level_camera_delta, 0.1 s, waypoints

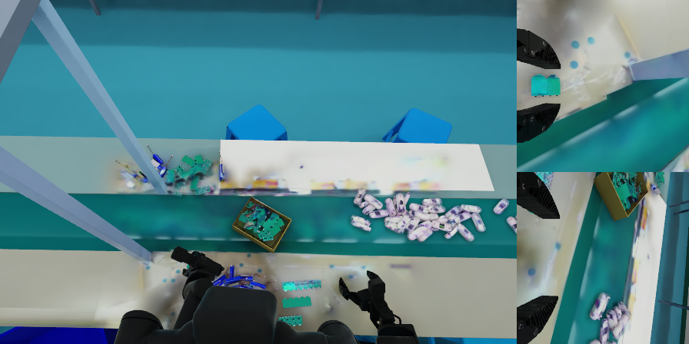R 389 1311 188, -18 65 74, 97 0 24, 105. L -284 1399 243, -46 87 19, 37 -1 93, 52. Camera 1457, 1 90 44, 100 -1 0

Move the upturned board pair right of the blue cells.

R501500500500500500500 L499514499500499500501
